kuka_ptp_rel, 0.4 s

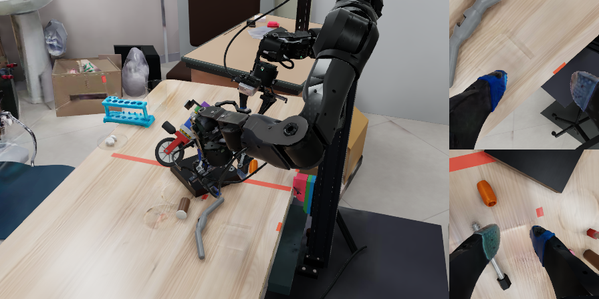R joints 14 42 -37 109 32 36 -65, 241 -86 141, 20 34 -92, 97 -21 14, 28. L joints -20 -57 38 95 -72 -19 78, 203 195 123, -13 -30 -95, -62 -72 31, 58. Camera -55 1004 776, 27 -79 -55, -95 -32 0

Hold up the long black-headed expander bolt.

R: PTP_REL {A1 3.13, A2 3.07, A3 -14.47, A4 -7.88, A5 -7.81, A6 7.01, A7 -0.22}
R: GRIP(27.3)
L: GRIP(59.2)
